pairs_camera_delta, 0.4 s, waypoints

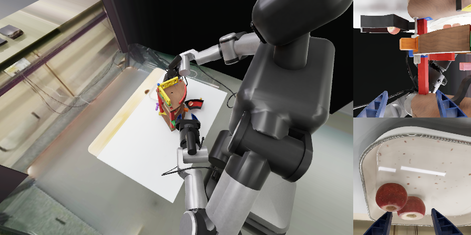R -111 -216 1153, -51 33 79, -22 84 -50, 44. L 52 -13 870, -3 -59 81, -100 2 -2, 54. Camera 910, 0 -51 -86

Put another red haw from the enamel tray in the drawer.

R: position x=-5 y=+3 z=+9 rotation rx=+0.1 ry=+0.1 rz=-0.1 grip=-1 | L: position x=+0 y=+0 z=+0 rotation rx=+0.1 ry=+0.0 rz=+0.0 grip=+1
